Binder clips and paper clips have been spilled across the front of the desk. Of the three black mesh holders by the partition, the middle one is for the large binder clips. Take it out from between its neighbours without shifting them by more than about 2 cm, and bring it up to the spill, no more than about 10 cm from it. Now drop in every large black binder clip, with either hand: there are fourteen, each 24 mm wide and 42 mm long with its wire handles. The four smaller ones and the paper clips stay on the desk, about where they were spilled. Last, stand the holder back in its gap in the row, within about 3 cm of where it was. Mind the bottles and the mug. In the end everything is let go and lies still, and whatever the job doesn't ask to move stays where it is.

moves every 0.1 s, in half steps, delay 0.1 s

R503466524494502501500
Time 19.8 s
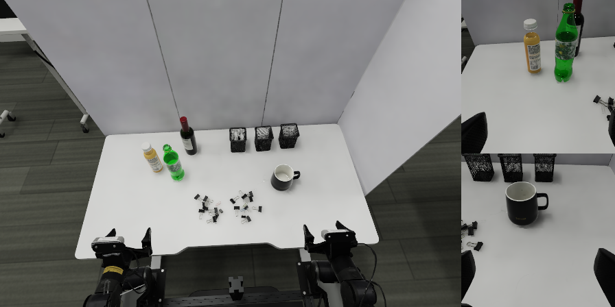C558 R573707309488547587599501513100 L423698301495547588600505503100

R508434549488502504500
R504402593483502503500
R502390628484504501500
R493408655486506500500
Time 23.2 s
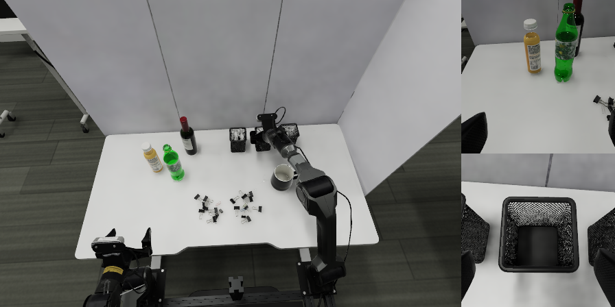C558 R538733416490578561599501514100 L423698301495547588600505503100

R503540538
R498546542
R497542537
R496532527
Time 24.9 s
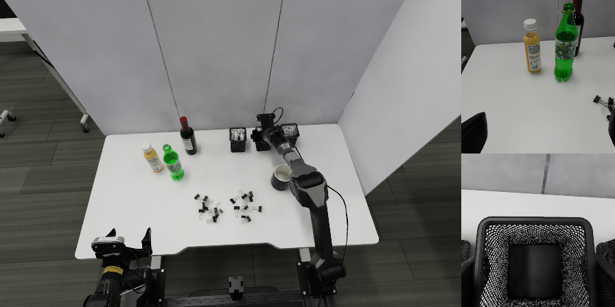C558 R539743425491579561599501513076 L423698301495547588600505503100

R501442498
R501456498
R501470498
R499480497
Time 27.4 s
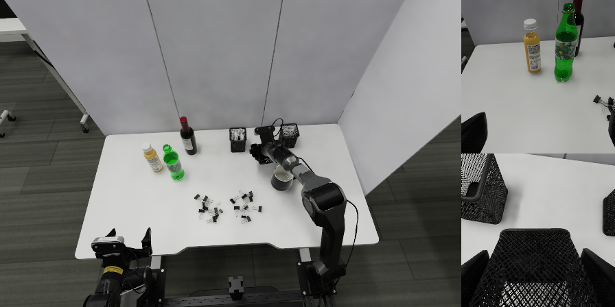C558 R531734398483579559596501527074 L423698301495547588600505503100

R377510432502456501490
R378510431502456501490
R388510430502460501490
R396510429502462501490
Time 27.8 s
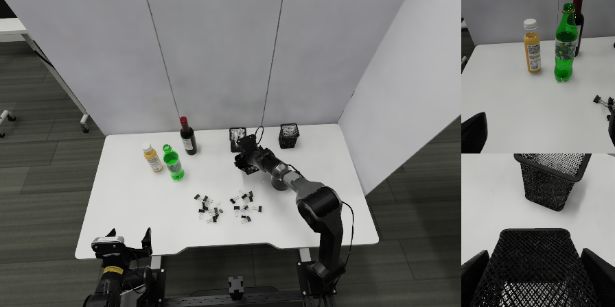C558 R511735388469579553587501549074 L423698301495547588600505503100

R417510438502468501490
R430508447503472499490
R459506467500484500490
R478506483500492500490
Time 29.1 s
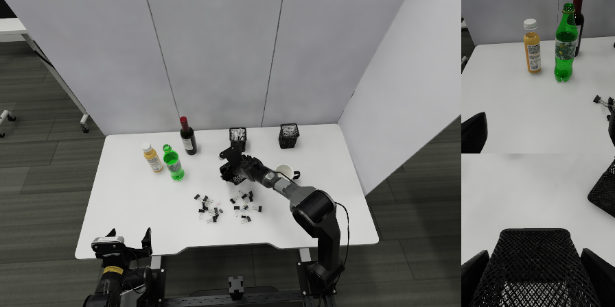C558 R499736379461578548578501563074 L423698301495547588600505503100

R498510503492500494490
R498520506486500488490
R497534508475500480490
R498544506468500473490
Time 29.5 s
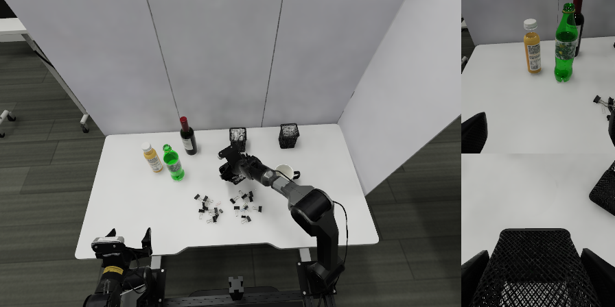C558 R498738380464582544578501563074 L423698301495547588600505503100

R500548500463500472490
R503548495462500471490
R504548491462498471490
R505548489462498471490
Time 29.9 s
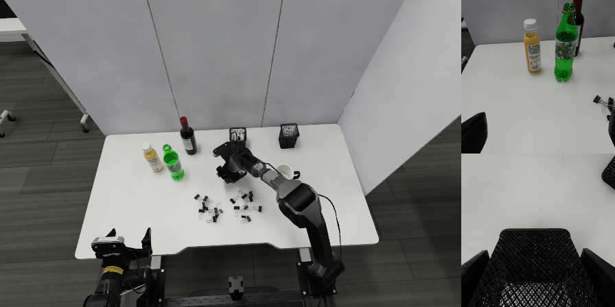C558 R497744380476593527578502562074 L423698301495547588600505503100

R505542489470498477490
R507534490478500483490
R506524492485500490490
R503516495490500493490
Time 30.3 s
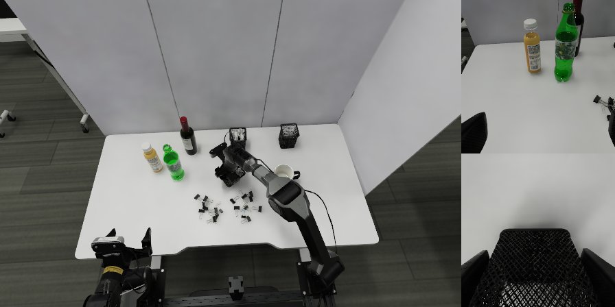C558 R497750380485598516578502562074 L423698301495547588600505503100

R503512495493500495490
R505510496495500497490
R505506496495500497526
R505506496495500497526
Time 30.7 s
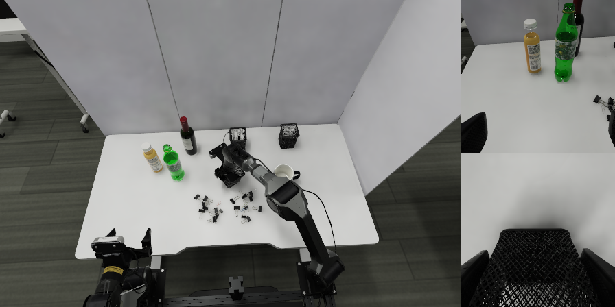C558 R497751380486598514578503562076 L423698301495547588600505503100

R505504496495500497521
R506508495495500497505
R509510494496500495500
R506508495
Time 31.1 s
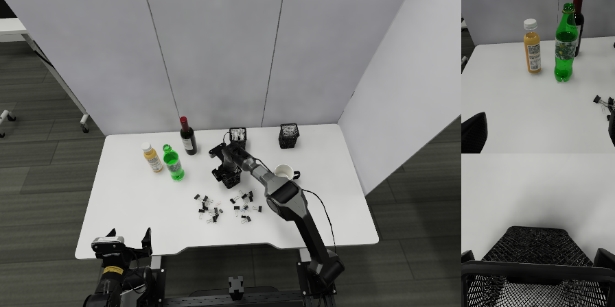C558 R497751379486598513578503562099 L423698301495547588600505503100

R505506496
R504504498
hold
hold
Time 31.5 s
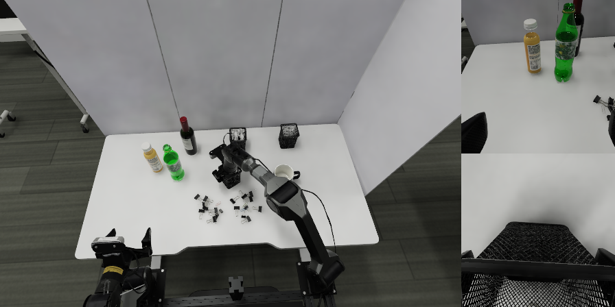C558 R498751379487598512578503562099 L423698301495547588600505503100

hold
R502484501507504505500
R502468501513506509500
R506426495530510520500
R511388491543512529500
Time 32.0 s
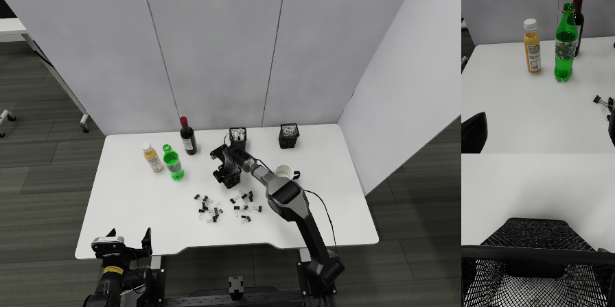C558 R499749377485598516580503560099 L423698301495547588600505503100

R520390478542502527500
R527408468535492519500
R555452438526468501500
R578482415519450486500
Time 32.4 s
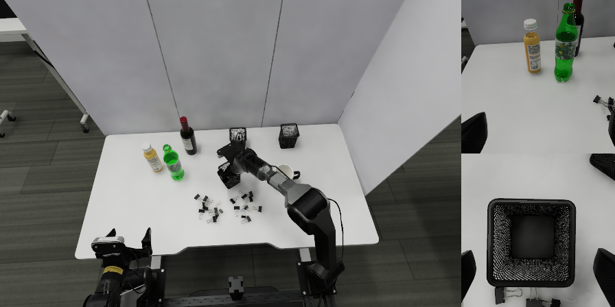C558 R504734372474591533578500562099 L423698301495547588600505503100

R594510402509438477460
R597526401502434472460
R596546406488432472460
R591558407476430471471
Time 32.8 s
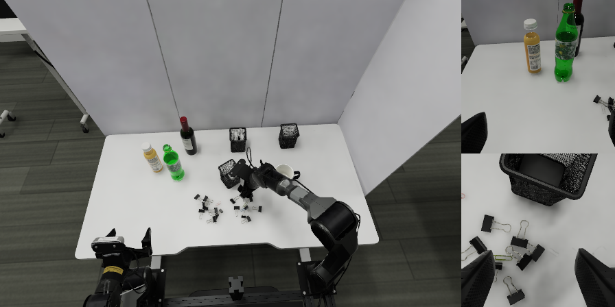C558 R520737356477594524549490586054 L423698301495547588600505503100

R578554415470436477484
R564546420468444483494
R538538448480466491500
R518536471489484498500
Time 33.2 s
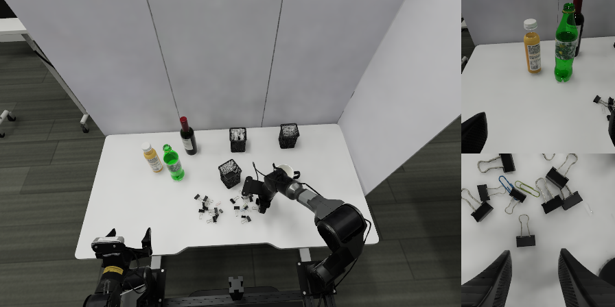C558 R530744345483599504521499598038 L423698301495547588600505503100

R505526489
R502516497
R502508501
R500506500
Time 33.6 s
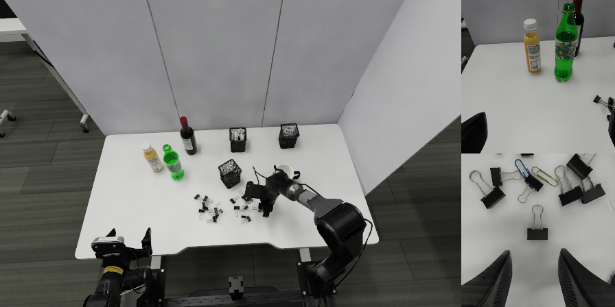C558 R531747343484599501516502599038 L423698301495547588600505503100

R500506500
R501506498
R501506498
R501504498
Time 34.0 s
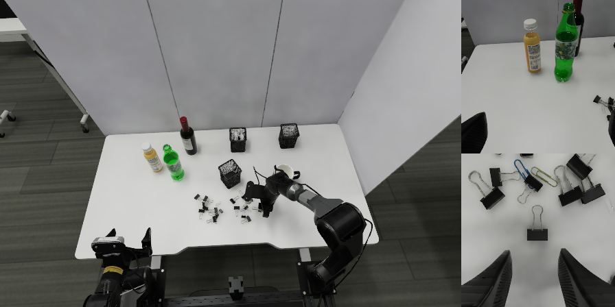C558 R531748343484599501517502599038 L423698301495547588600505503100

hold
hold
hold
R497528505
R494558508
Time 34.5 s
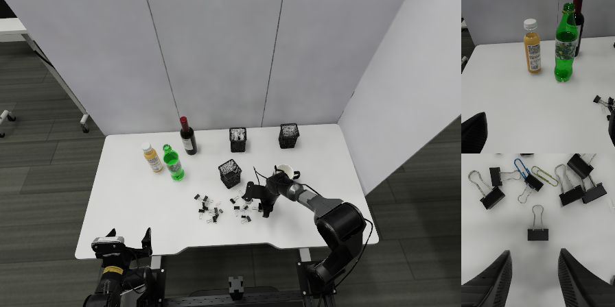C558 R531749343484599500517502599038 L423698301495547588600505503100

R495568507
R497562505
R498544503
R498532503
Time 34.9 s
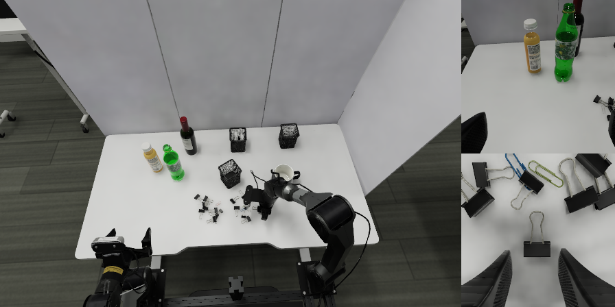C558 R531758343484599500517503598038 L423698301495547588600505503100

R499522502
R499518502
R500512500
R500508500
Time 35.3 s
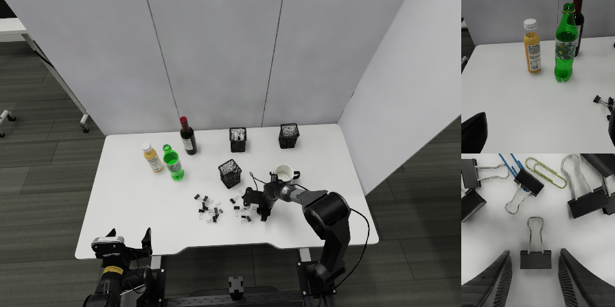C558 R531762343483599500517502599038 L423698301495547588600505503100

R501506498
R501506498
R501506498
R502506497
R501506498
R502506497
R501506498
R501506498
R502500497
R502494497
R502494497498498499478
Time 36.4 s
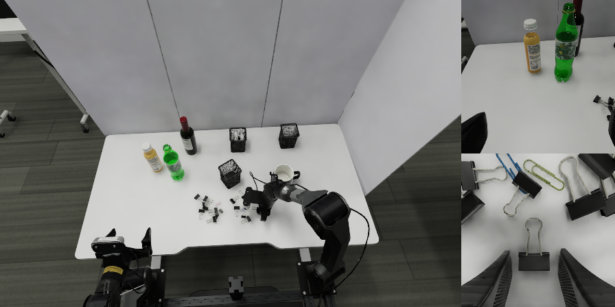C558 R531762344483599501517502599038 L423698301495547588600505503100

R502496497498498499478
R502496497498498499488
R501496498500500500493
R501496498500500500493
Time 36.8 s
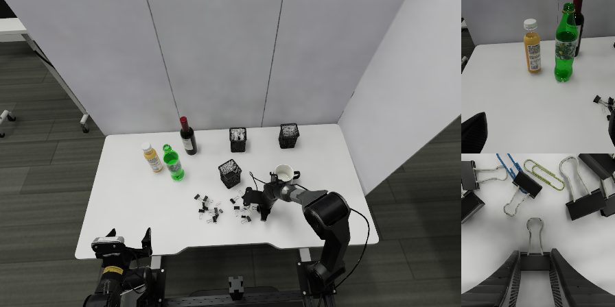C558 R531762344483599501517502599023 L423698301495547588600505503100

R501496498498500499493
R502484497
R501472498
R500446500
R497424508
R496418509
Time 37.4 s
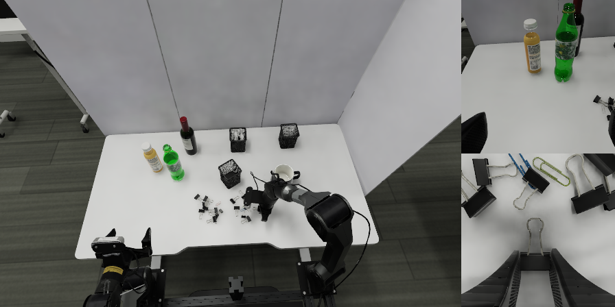C558 R531758342484599499517504599023 L423698301495547588600505503100

R497424508
R498450506
R498472506
R498484506
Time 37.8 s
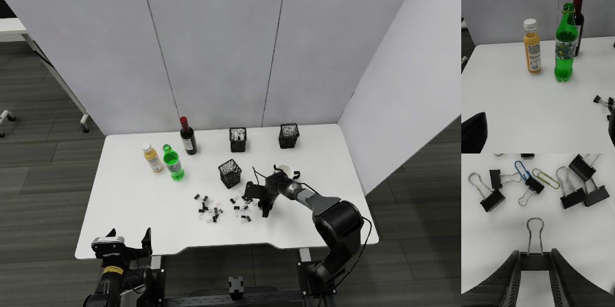C558 R531749343483599499517504599023 L423698301495547588600505503100

R497488508
R497488508
R497490508
R498494503
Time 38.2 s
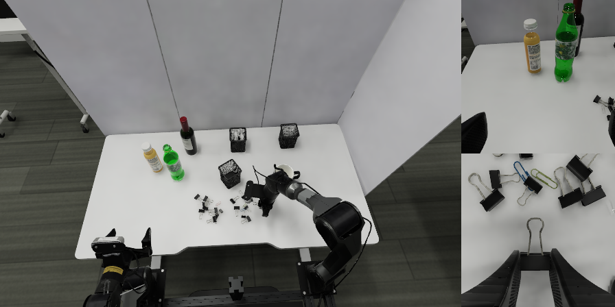C558 R531748343483599499517503599023 L423698301495547588600505503100

hold
hold
hold
hold
R482484526509494501484
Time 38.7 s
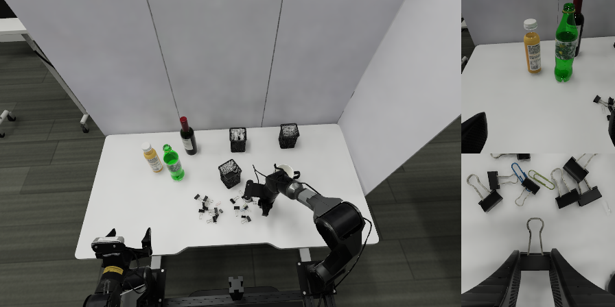C558 R531747344483599500517503599023 L423698301495547588600505503100

R462468552515490503490
R438446579525484505490
R426438590530480506490
R418438594531478504490
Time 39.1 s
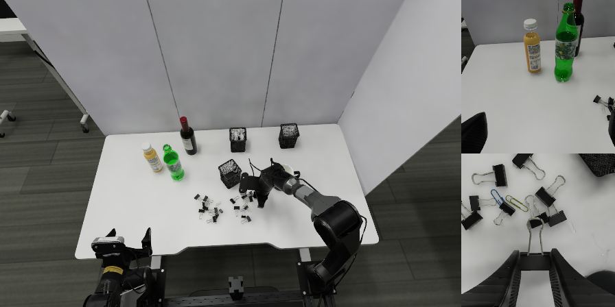C558 R522738356479597512511490599023 L423698301495547588600505503100

R414440596532478503490
R425464582526482501490
R439484567519484501490
R443510565514488500490
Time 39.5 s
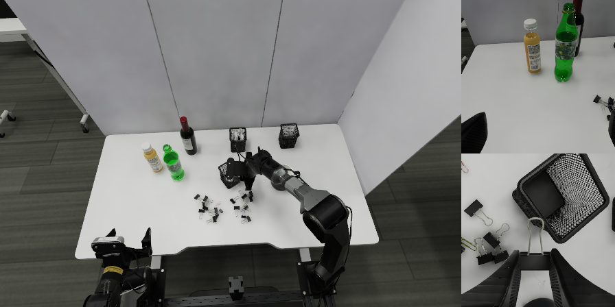C558 R509729370475594525502475597023 L423698301495547588600505503100

R437526571516488501490
R452530552512490501490
R468528532507494500490
R483518515504496501514
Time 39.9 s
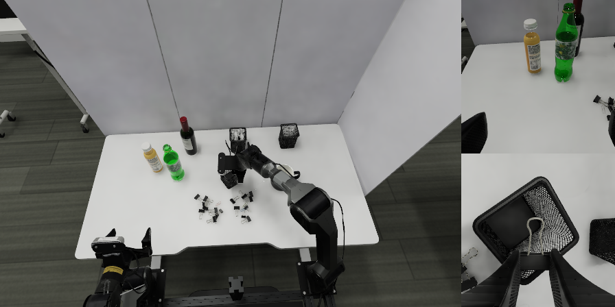C558 R502733379475592528498470595023 L423698301495547588600505503100

R489510509503496502510
R491504506503496502508
R491502506
R493494503
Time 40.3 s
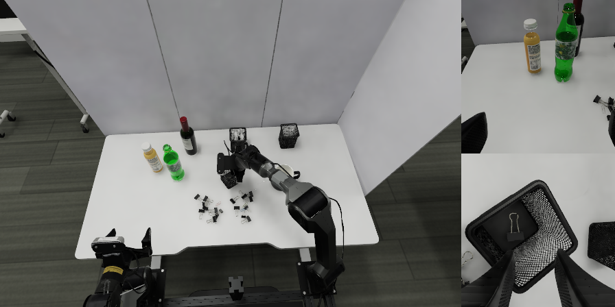C558 R502733379474592529497469595033 L423698301495547588600505503100

R496486499
R519484472498494496500
R542482446492490490500
R557494428490486483506
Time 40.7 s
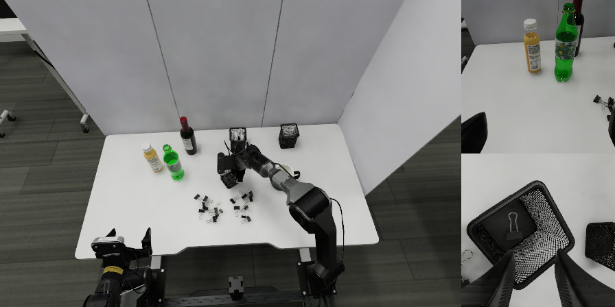C558 R503731378474592529495469595033 L423698301495547588600505503100

R562512421488484479506
R567546417482480473500
R570570412478474468500
R564576420478472465500
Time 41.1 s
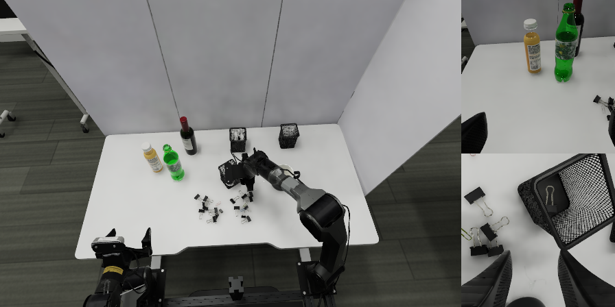C558 R514735365484597519482479596038 L423698301495547588600505503100

R557572428480474469500
R536556454488482479500
R520550475492490490500
R508534488496496495500
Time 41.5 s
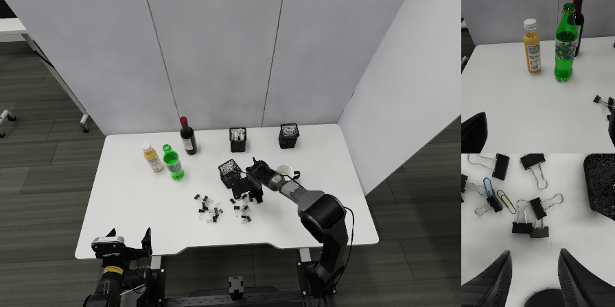C558 R520744356495599510470489595038 L423698301495547588600505503100

R503524495
R503516495
R503512495
R503512495
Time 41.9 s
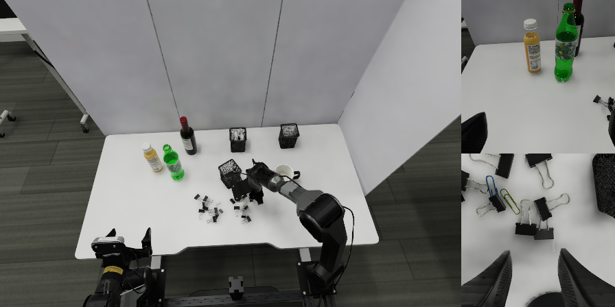C558 R520745356495599509470490595038 L423698301495547588600505503100

R502512494
R502512494
R501508496
hold
hold
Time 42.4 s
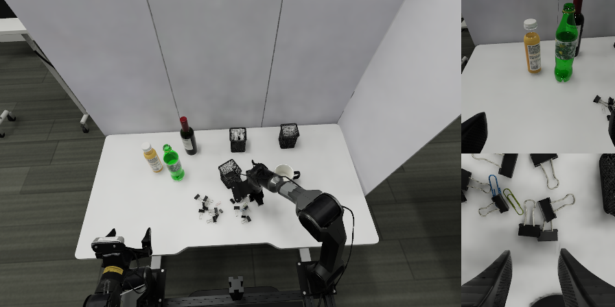C558 R520747356496600509469491595038 L423698301495547588600505503100

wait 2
R502524501503500502500
R501546503506500502500
R499558504
R499558504
